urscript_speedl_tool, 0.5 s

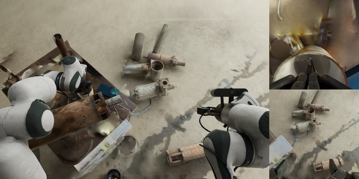R 341 767 288, -3 88 47, 100 2 2, 89. L -318 1121 540, 0 100 -2, 82 1 57, 2. Camera 1158, 1 90 45, 100 -1 0

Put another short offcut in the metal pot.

speedl(in_tool([0.000, 0.000, 0.000, 0.00, 0.00, 0.00]), a=5) # right
rq_move(2) # right
speedl(in_tool([0.000, 0.001, 0.000, 0.00, 0.00, 0.00]), a=5) # left
rq_move(255) # left
